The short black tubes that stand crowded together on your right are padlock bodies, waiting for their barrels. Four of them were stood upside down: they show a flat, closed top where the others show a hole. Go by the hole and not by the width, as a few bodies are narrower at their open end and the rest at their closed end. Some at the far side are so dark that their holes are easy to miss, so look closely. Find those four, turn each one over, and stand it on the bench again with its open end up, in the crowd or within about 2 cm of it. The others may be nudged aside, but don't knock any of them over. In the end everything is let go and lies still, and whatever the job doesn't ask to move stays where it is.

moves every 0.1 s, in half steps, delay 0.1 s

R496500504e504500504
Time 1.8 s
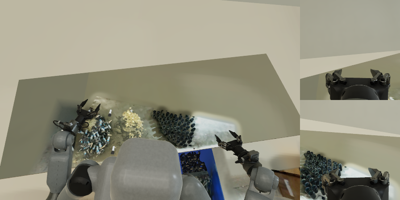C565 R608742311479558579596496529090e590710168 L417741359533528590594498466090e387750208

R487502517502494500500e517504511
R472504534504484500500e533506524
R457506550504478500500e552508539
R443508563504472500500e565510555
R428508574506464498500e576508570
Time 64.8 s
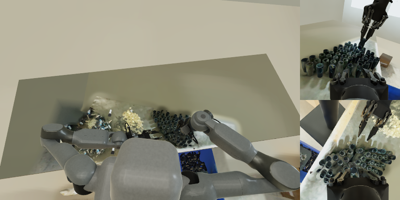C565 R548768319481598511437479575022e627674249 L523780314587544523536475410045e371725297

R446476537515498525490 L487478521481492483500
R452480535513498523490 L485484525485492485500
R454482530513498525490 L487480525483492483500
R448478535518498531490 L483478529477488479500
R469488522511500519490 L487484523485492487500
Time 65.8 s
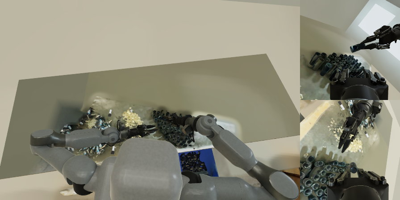C565 R523756336436568536457430556022e630688239 L515769325595520525532431435046e363721287

R479496517518498533490 L480476531475488477500e491508476
R479498513516498533490 L480474531475488477500
R481500513518498531490 L480474531477488477500
R480502509518498531490 L481474529477488477500
R478504509516498531490 L479476529475488477500
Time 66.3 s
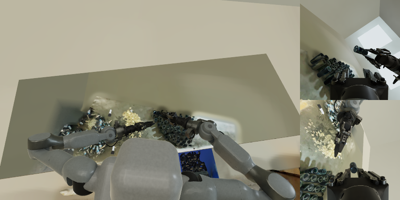C565 R516751341419536546481410538021e629691239 L510762332595506532520412457046e361722283

R478508507514496531490 L479474529475488477500
R476510505516494529490 L479476529475488477500
R480518501511494521490 L481474529475488477500
R482520499505494514490 L481474527475488477500
R488514501502496506490 L481474527477490477500
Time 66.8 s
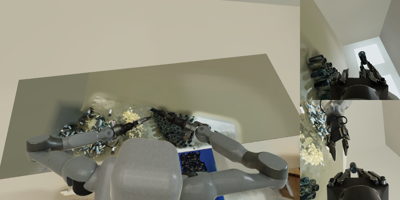C565 R512750344412508546504403525021e628685255 L504756340591495542503402482046e361723281

R494510498 L481474525475490477500
R500504498 L497478528481492483500e506520492
L513482523489494489500e512528499
L517484523491496490500
L509492516496498494500
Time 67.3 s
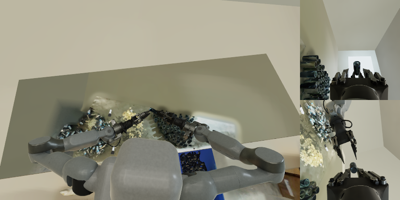C565 R511751344411508545504403525021e627685259 L504751345587490548490401497046e362726280

L511494511
L513494511
L513494511
L511494511
L511494509
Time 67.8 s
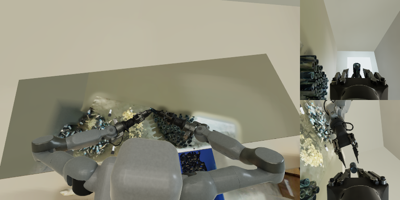C565 R511751344411508545504403525021e627685259 L507751347587489549489401498046e364729282

L509494510
L509494510
L509494512
L504494508
L500496506
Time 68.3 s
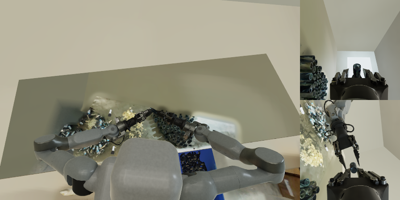C565 R511751344411508545504403525021e627685259 L509751348587489549488401498046e365730283

L500496504
L500496504
L500496504
L500496504
L500496504
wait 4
L500500500500500500460
L500500500500500500460
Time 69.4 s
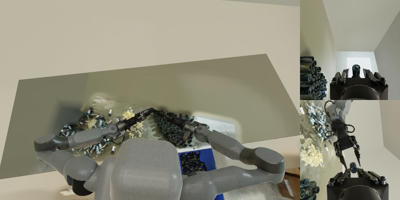C565 R511751344411508545504403525021e627685259 L509750349586489549488401497040e365730283

L500500500500500500466
L500500500500500500478
L500500500500500500478
L500500500500500500478
R500500500500500500514
R500500500500500500510
R500500500500500500507
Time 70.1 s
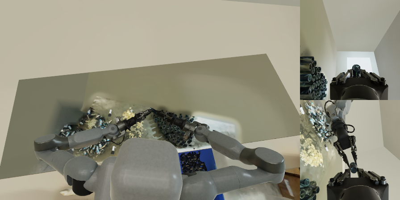C565 R511751344411508545504403525029e627686257 L509750349586489549488401498023e365730283

hold
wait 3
R519498489
R539496478
R560482493 L502504496506502504490
R568468506 L504508492512506507490
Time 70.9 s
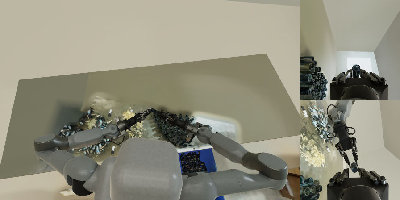C565 R517751340410509544503404526030e629687250 L509750349587489548489401496023e365730283

R561464521502504500540 L505516486519512515490
R549464527502506502540 L507522482525514519490
R525474521504504502540 L507524484527514519490
R509488510502502500530 L509526482527516519490
R500496502500500500518 L507524482529516521490
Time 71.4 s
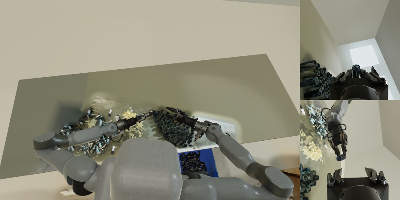C565 R526745344412509546504403526081e630691239 L511754344593493535502404473023e365728286

R500494502502500500508 L507524482529516521490
R500496500 L507524480527516521490
R500496502 L507526482527516521490
L507524482529516519490e502502504
L507524482529516519490e504502504
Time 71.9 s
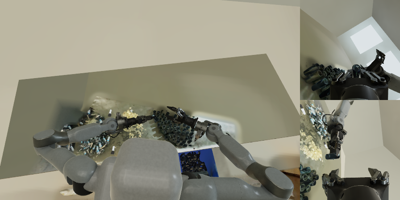C565 R526745344411509546504403525089e630691238 L514759339598502521512415450023e366726288

L509522482527514519490
L509522482529514521490
L509522478529516521490
L511520475527518519490
L511520475527518519490
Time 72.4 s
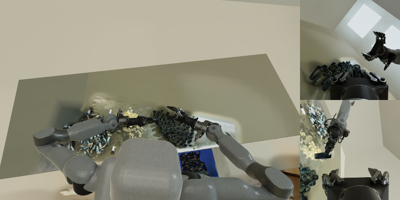C565 R526745344412508546504403525089e630691239 L516766335598516510518435427023e367725291

L511520475529516519490
L511518475529516519490
L511520473527518521490
L509520476527518521490e509502512
L509518476529516519490e509504510
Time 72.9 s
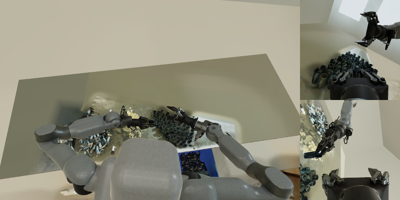C565 R526745344412508546504403525089e630691239 L518772329595533502515460410023e369723295

L511516477529516517490
L511518473527518519490
L511520475527516519490
L511520473529516519490
L517528475523514515490
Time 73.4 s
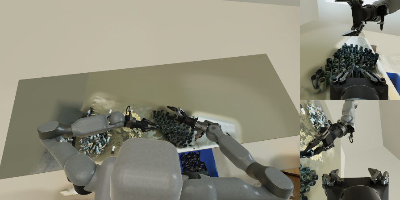C565 R526745344412508546504403525089e630691239 L520778324586550500505491401023e372723300

L521530481514510509490
Re500490506 L515532487509508510490
Re500490506 L508524494506504508490
L508520498
L508520496
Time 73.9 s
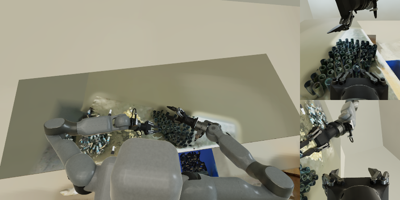C565 R526744344411508546504403525089e630690239 L524783322583555500500500400023e377724305

R500504498 L508520496
L506518498
L504516498
L504514498
L504514496
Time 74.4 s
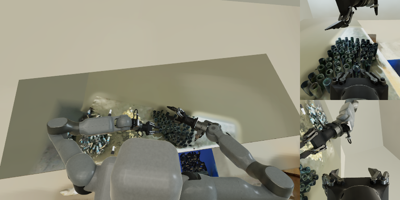C565 R526745344412509546504403525089e630690239 L526787322583555500500500400023e379726306

L504514496
L502512496
L500508496
L500506496
L500506496
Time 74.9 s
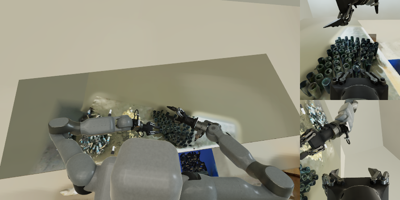C565 R526745344412508546504403525089e630690239 L527788321583556500500500400023e380727306

hold
hold
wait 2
L502506500
L502512500
L502514500
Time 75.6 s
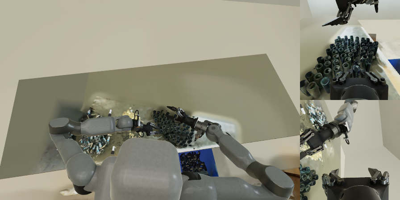C565 R526745344412508546504403525089e630690239 L527789321583556500500500400023e380727306

L502514502
L502508502
L500508500
L500506500
L500508500
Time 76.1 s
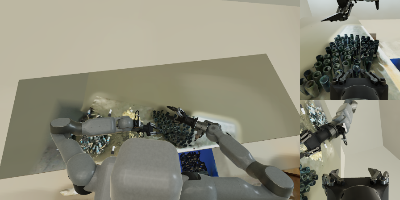C565 R526745344412508546504403525089e630690239 L528792321583555500500500400023e381729306

L498510500
L498508500
L496508498
L500500500500500500490
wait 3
L500502500500500500514
L500502500500500500510
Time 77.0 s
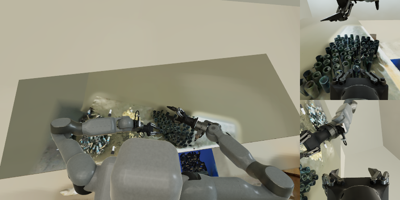C565 R526745344412508546504403525089e630690239 L528792322584555500500500400024e381729306

L500500500500500500508
hold
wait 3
L484490499
L466478500
L452464500
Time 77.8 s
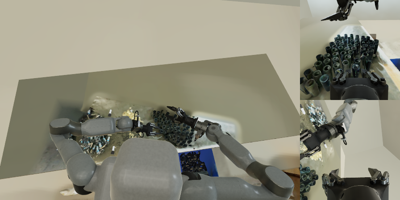C565 R526745344412508546504403525089e630690239 L526791321583555500500500400032e379727305

L450454501
L444440501
L440428501
L452436502502500500540
L466450502502500500540e470478465
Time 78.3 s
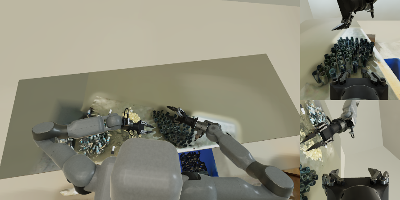C565 R526745344412508546504403525089e630690239 L510778322583555500500500400043e367717296

L484472497500500498540e485494479
L496490500500500498527
L500498496500502500516
L500500498500500500507
hold
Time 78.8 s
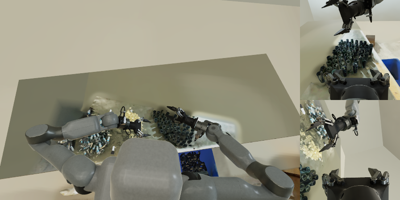C565 R526745344412508546504403525089e630690239 L508774322584555500500500400089e364715293

hold
hold
hold
hold
hold
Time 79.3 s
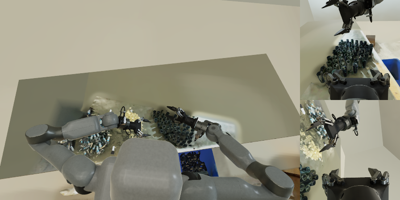C565 R526745344412508546504403525089e630690239 L508774321584555500500500400089e364715293

hold
hold
hold
hold
hold
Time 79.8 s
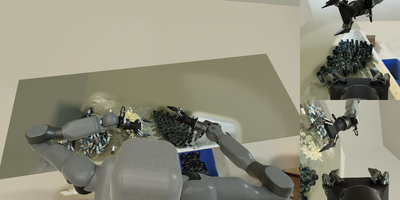C565 R526745344412508546504403525089e630690239 L508774321584555500500500400089e364715293

hold
hold
hold
hold
hold
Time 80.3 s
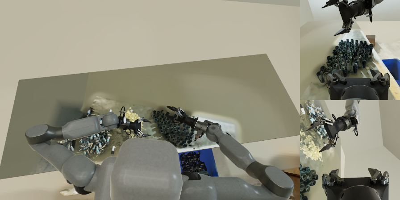C565 R526745344412508546504403525089e630690239 L508774321584555500500500400089e364715293

done
